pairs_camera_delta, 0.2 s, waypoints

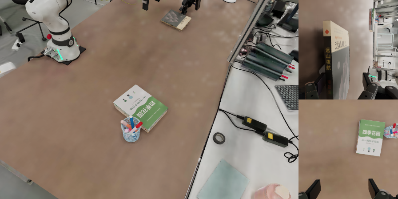R 8 -372 714, -10 59 80, -52 66 -55, 88. L 258 -712 1499, -55 81 -21, -14 -33 -93, 72. Camera 848, 7 -58 -81

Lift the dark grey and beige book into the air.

L: position x=-3 y=+1 z=+3 rotation rx=+1.1 ry=+0.7 rz=-0.3 grip=-1
